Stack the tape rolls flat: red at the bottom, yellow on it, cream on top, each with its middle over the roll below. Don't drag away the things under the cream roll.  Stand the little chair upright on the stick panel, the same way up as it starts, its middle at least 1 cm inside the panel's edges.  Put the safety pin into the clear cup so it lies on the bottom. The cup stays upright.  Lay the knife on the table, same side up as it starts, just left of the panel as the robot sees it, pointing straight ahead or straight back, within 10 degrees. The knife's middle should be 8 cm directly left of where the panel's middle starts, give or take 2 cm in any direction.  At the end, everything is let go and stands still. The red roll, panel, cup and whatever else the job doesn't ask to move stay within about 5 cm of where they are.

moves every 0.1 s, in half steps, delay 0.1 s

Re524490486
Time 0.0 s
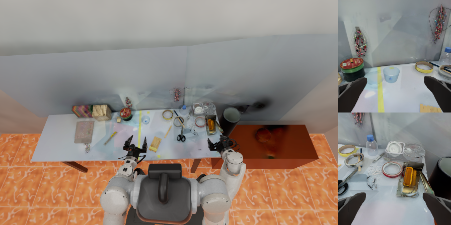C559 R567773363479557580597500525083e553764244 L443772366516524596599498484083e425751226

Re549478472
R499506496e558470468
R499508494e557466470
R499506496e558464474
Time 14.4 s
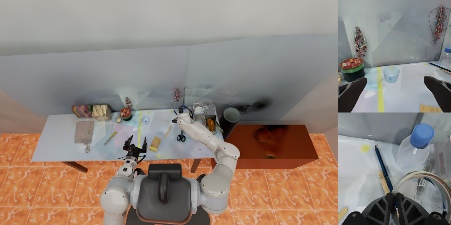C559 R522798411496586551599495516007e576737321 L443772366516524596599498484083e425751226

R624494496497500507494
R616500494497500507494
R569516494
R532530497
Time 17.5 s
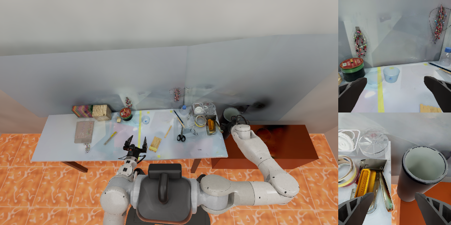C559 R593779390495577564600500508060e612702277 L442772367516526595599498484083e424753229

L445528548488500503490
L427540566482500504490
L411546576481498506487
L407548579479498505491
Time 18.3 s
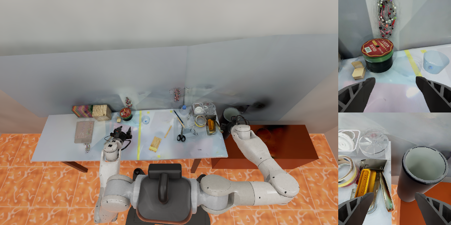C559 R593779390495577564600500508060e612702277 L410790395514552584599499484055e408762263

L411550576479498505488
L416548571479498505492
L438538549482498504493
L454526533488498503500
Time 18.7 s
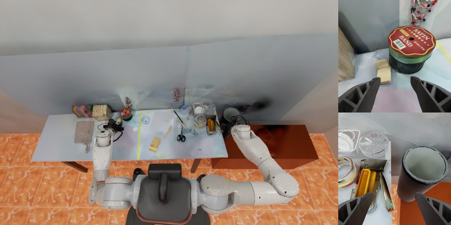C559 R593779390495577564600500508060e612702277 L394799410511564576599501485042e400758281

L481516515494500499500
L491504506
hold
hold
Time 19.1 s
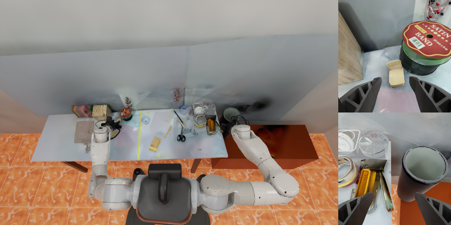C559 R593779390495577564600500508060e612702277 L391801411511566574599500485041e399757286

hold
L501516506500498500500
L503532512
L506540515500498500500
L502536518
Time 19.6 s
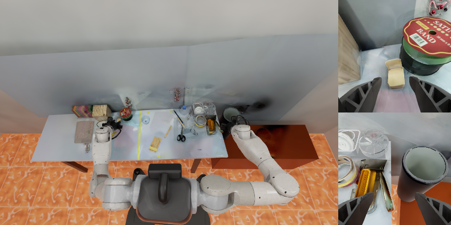C559 R593779390495577564600500508060e612702277 L392805414510565575599500486041e400757288

L503530520
L503524522
L503512514500498500473
L503506503500498500473
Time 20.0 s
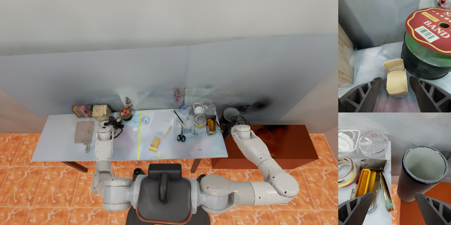C559 R593779390495577564600500508060e612702277 L392810417510565575599500487029e402757292

L500502500500500500486
L500500500498500500489
L506488488498500500489
L511476477500500500489
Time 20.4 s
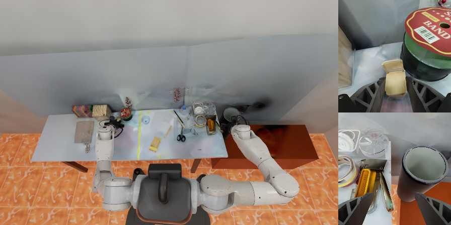C559 R593779390495577564600500508060e612702277 L393809417509566575599500487026e402758291

L514468472
L516466474
L509478486
L503492495
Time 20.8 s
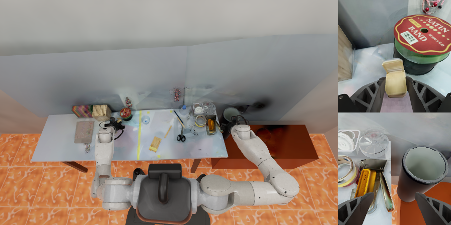C559 R593779390495577564600500508060e612702277 L396804412510565575599500487026e402759286

hold
hold
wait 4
L516500490500502500490
L532500480500504500490
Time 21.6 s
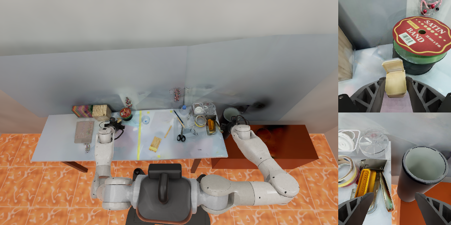C559 R593779390495577564600500508060e612702277 L396804411510566575599500487026e402759284

L569500459500510500490
L592498444500514500490
L610496435500516498490
L612494433500516500490
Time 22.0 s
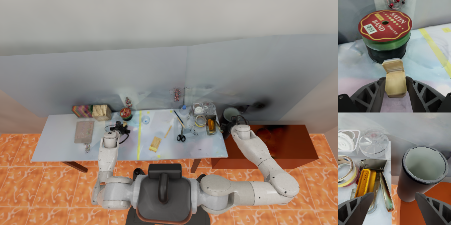C559 R593779390495577564600500508060e612702277 L413804401516566573598500479026e404761275

L615496430502518500490
L617498430502520500490
L617496430500520500490e501494452
L618496432500522498490e497492460
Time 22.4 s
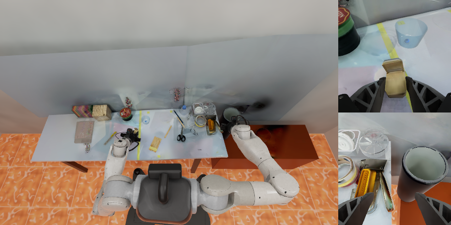C559 R593779390495577564600500508060e612702277 L436803386525566571594500467026e407762263

L615496430500522500490
L613496431500522500490
L608502434500520498490
L597508439501516498490
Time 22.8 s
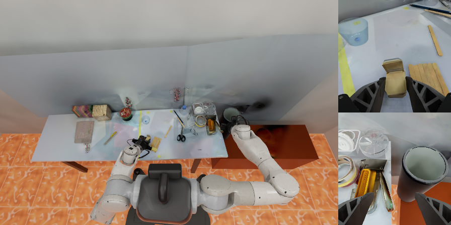C559 R593779390495577564600500508060e612702277 L459804372535566566588500453026e408761257

L561520463501510498490
L524530486
L502528500
L502522500
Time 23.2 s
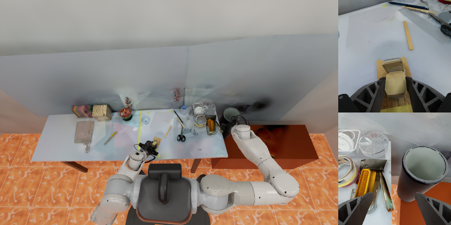C559 R593779390495577564600500508060e612702277 L466808367539565565586500449026e409761254

L502510500500500500517
L502502500500500500517
L504500499500500500511
Le493498506
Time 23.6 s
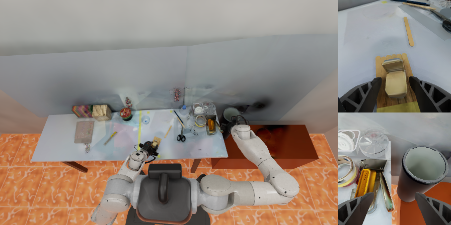C559 R593779390495577564600500508060e612702277 L466809367538565565586500449041e409761254

Le491498506
hold
hold
hold
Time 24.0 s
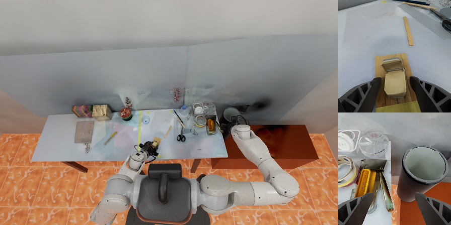C559 R593779390495577564600500508060e612702277 L466809367538566565586500449041e408761254

L496482491
L488464482
L447456484495502503500
L413454487491504506500
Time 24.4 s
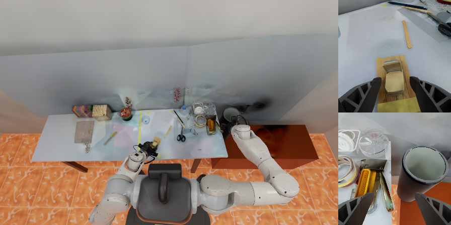C559 R593779390495577564600500508060e612702277 L463804364539567563585499448041e404758253

L381474509488504511500
L372500522484504512500
L358510533483504516500
L360512533481504517500e421432557
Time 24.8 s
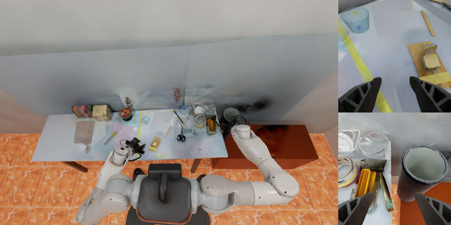C559 R593779390495577564600500508060e612702277 L438801367536576554583500444041e391748258

L358510535483504514500e427426558
L358510533484504512500
L356510533484502512500
L357510531486502511500
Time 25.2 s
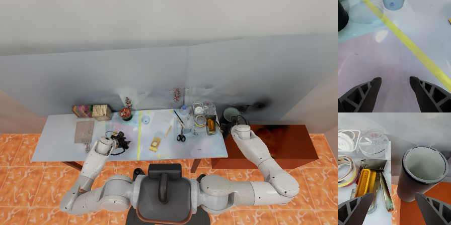C559 R593779390495577564600500508060e612702277 L410803374532585542580500440041e379735270

L361510530488502511500
L365512529488502511500
L397506524490500509500
L428502517493498506500
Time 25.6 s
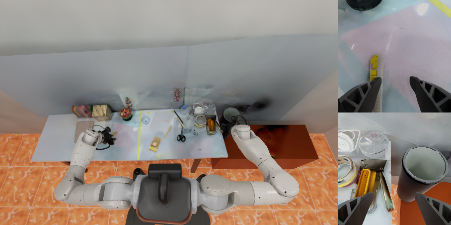C559 R593779390495577564600500508060e612702277 L385804379527590534578500438041e375728279

L465502508
L486502501
L498500499
hold
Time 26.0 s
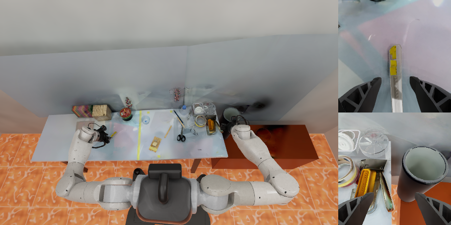C559 R593779390495577564600500508060e612702277 L381805380526591533578500438041e376729283

L498516499
L498530499
L498536499
L496530501
L496518501500500500466
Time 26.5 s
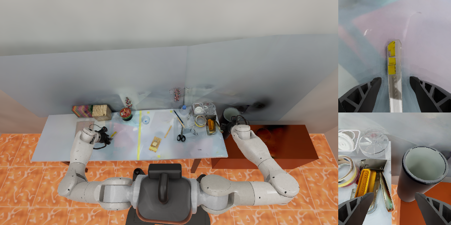C559 R593779390495577564600500508060e612702277 L381811380526591533578500438041e377731283

L498508500500500500466
L497500503500500500480
L498500500500500500488
L498486500500500500488
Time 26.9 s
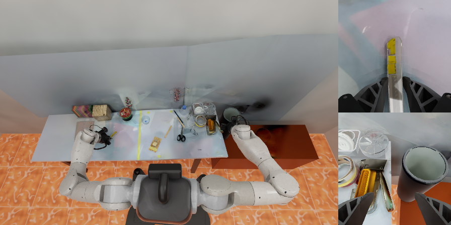C559 R593779390495577564600500508060e612702277 L381812380526591533578500438021e377731284

L498472500500500500488
L498464500
L500466500
L500480500
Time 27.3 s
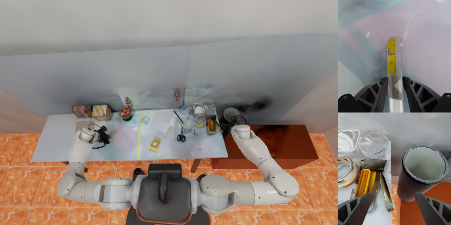C559 R593779390495577564600500508060e612702277 L381806380526591533578500438021e376729283

L498492500
hold
hold
L518500496500494500490
L535500492500488500490
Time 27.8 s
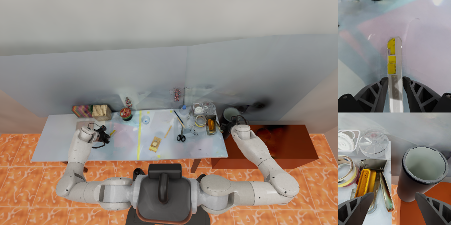C559 R593779390495577564600500508060e612702277 L382805380526591534580500440021e376729281

L574500485500484500490
L603500482500478500490
L626502477500476498490
L630498476502472500490
